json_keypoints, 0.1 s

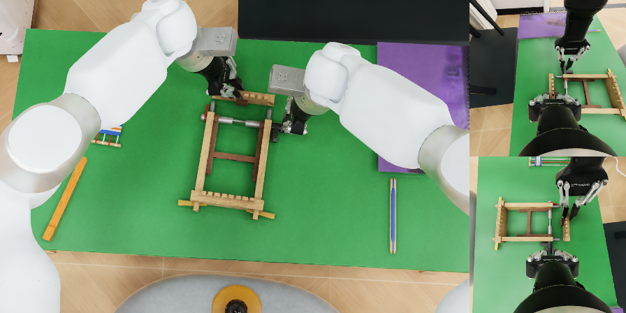R 563 -70 277, -1 20 -98, 100 -6 -2, 16. L 623 25 293, -2 -42 -91, -100 5 0, 16. Camera 172 -2 1461, 26 2 -97, 9 -100 0
{"right": {"points": [564.1, -94.2, 394.1, 544.6, -69.3, 277.0, 580.5, -71.2, 276.1]}, "left": {"points": [625.3, 75.7, 401.6, 605.0, 26.0, 292.8, 640.8, 24.2, 292.9]}}

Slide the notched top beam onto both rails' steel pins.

{"right": {"points": [564.0, -94.1, 394.1, 552.3, -69.6, 276.8, 572.3, -70.6, 276.3]}, "left": {"points": [624.4, 75.2, 401.2, 611.8, 25.1, 292.4, 631.7, 23.9, 292.5]}}
